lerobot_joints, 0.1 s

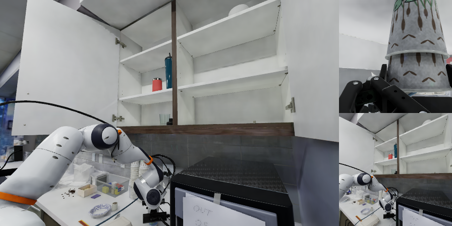R joints 15 34 -13 -112 119 138 -141, 708 116 132, 64 56 -53, -66 75 0, 83. Camera -60 -552 634, 82 56 12, 57 -82 -1
{"j1.pos": 14.5, "j2.pos": 33.7, "j3.pos": -12.6, "j4.pos": -112.0, "j5.pos": 119.5, "j6.pos": 138.5, "j7.pos": -141.5, "grip.pos": 94}

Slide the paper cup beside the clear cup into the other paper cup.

{"j1.pos": 14.6, "j2.pos": 33.6, "j3.pos": -12.5, "j4.pos": -112.1, "j5.pos": 119.7, "j6.pos": 138.6, "j7.pos": -141.6, "grip.pos": 93}
